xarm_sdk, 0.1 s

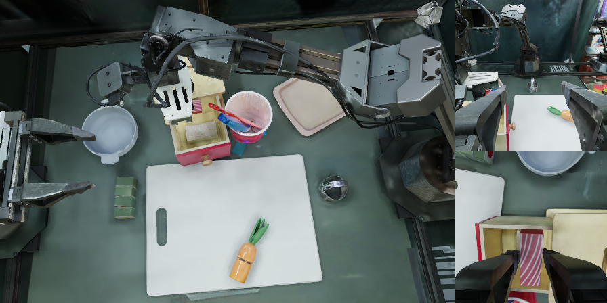R 151 62 142, -5 9 -99, 98 17 -3, 25. L 10 170 294, 2 -100 3, -100 -2 7, 63. Camera -123 -13 715, 29 -2 -96, -8 -100 0
right.set_servo_cartesian([150.9, 61.8, 141.5, -178.3, -5.8, 99.7])
right.set_gripper_position(334)
left.set_servo_cartesian([9.6, 170.4, 294.3, 67.4, -85.9, 23.6])
left.set_gripper_position(850)

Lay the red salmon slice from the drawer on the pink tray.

right.set_servo_cartesian([152.0, 60.9, 170.6, -179.7, -8.6, 99.8])
right.set_gripper_position(189)
left.set_servo_cartesian([9.6, 170.2, 294.3, 67.9, -86.0, 23.1])
